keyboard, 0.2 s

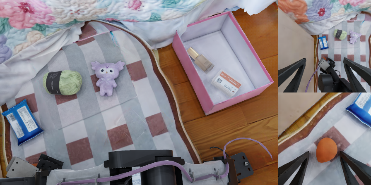R -297 786 18, -43 88 19, 38 -2 92, 74. L -338 483 110, -17 88 44, 94 0 35, 90. Camera 801, 0 94 34, 100 0 0

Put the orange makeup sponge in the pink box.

R> a3 f3 s1
